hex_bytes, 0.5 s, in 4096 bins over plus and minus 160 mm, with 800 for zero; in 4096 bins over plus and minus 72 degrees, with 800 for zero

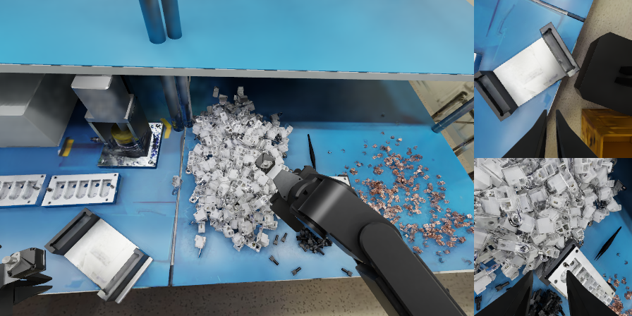R 137 428 174, -6 87 49, 64 -34 69, 35. L -273 420 1, 31 94 14, 41 0 -91, 9. Camera 553, 7 86 51, 100 -8 0

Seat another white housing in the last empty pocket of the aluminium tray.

8C670F77B8EE7795EDA43800800800800800800E86
